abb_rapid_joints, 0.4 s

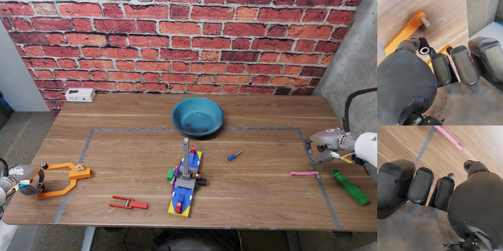R joints -69 -66 22 -110 -30 9 49, 506 -420 199, 0 1 -100, -100 7 0, 26, tips -19 -138 247, -16 -171 247, -3 -137 150, 18 -140 143, 34 -151 127. L joints 94 60 -29 -97 41 -4 -10, 441 587 65, 5 11 -99, 92 38 9, 18, tips -43 152 235, -43 179 236, -19 146 142, 0 150 131, 19 159 122. Camera 41 8 890, 66 1 -75, 2 -100 0
T_ROB_R: MoveAbsJ [-68.9,-65.9,21.8,-110.3,-29.7,9.4,49.3], vmax, fine, tool0;
T_ROB_R: g_MoveTo 25.6;
T_ROB_R: Set_thumb [-19.1,-138.2,246.6];
T_ROB_R: Set_index [-16.4,-171.5,246.7];
T_ROB_R: Set_middle [-3.3,-137.1,150.1];
T_ROB_R: Set_ring [18.2,-140.3,142.8];
T_ROB_R: Set_little [34.3,-151.4,126.6];
T_ROB_L: MoveAbsJ [94.0,60.0,-28.9,-97.0,41.2,-4.1,-9.8], vmax, fine, tool0;
T_ROB_L: g_MoveTo 18.4;
T_ROB_L: Set_thumb [-42.7,152.2,235.0];
T_ROB_L: Set_index [-43.1,179.3,235.7];
T_ROB_L: Set_middle [-19.1,145.8,141.9];
T_ROB_L: Set_ring [0.0,150.1,131.3];
T_ROB_L: Set_little [18.9,158.8,122.1];

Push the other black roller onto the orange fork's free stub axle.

T_ROB_R: g_MoveTo 27.9;
T_ROB_R: Set_thumb [-18.8,-139.0,246.3];
T_ROB_R: Set_middle [-3.4,-137.2,150.0];
T_ROB_L: MoveAbsJ [86.3,52.9,-22.6,-109.1,44.5,31.5,-25.2], vmax, fine, tool0;
T_ROB_L: g_MoveTo 0.0;
T_ROB_L: Set_thumb [-42.7,152.1,235.0];
T_ROB_L: Set_index [-43.1,179.2,235.7];
